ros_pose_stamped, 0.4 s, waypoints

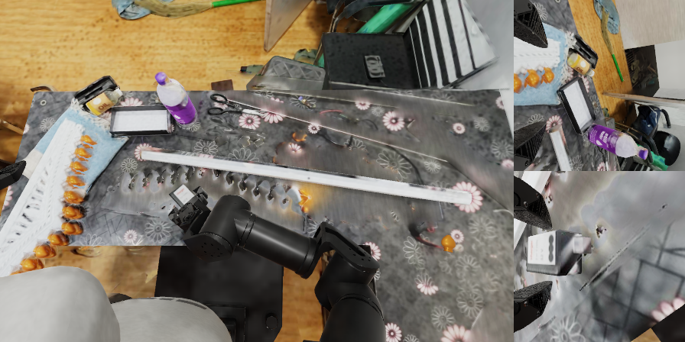R 316 71 25, 38 41 -83, -73 68 0, 70. L 382 437 254, 75 -34 -57, -40 -92 1, 92. Camera 194 -162 854, 26 1 -96, 4 -100 0
right_pose: {position: {x: 0.3157, y: 0.0708, z: 0.0252}, orientation: {x: -0.381, y: 0.877, z: 0.117, w: 0.267}}
right_gripper: {position: 0.0699}
left_pose: {position: {x: 0.3822, y: 0.4369, z: 0.2538}, orientation: {x: 0.866, y: -0.180, z: 0.456, w: 0.099}}
left_gripper: {position: 0.0924}

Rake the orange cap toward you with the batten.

right_pose: {position: {x: 0.3218, y: 0.0524, z: 0.0772}, orientation: {x: -0.354, y: 0.887, z: 0.108, w: 0.275}}
right_gripper: {position: 0.0722}
